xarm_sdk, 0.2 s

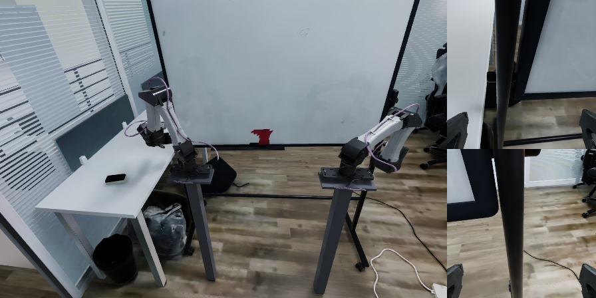R 349 -658 50, 95 -18 -25, -18 -98 0, 90. L 292 574 186, 91 -13 -39, -8 -98 16, 88. Camera -855 -7 833, 83 18 -53, 16 -98 -9
right.set_servo_cartesian([348.7, -657.6, 50.4, 179.4, -75.7, -9.8])
right.set_gripper_position(850)
left.set_servo_cartesian([291.8, 573.5, 185.8, 158.1, -65.4, 15.5])
left.set_gripper_position(836)

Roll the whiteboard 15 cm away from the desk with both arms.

right.set_servo_cartesian([345.1, -654.1, 45.1, 181.9, -75.9, -11.8])
left.set_servo_cartesian([303.9, 588.8, 215.5, 178.0, -71.4, -4.5])
left.set_gripper_position(850)
